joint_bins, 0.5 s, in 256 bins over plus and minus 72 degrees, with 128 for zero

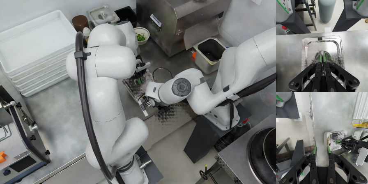R joints 45 -34 39 -161 -6 138 -4, 132 41 207, 42 0 -91, 91 0 42, 42. L joints 0 16 -38 -127 -8 119 149, 321 -10 115, -45 -2 -90, 0 100 -2, 8. Camera -319 431 1233, 44 -29 -85, -55 -83 0

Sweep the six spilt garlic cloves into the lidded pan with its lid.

128 128 128 128 128 128 128 117 128 139 130 135 128 121 129 0
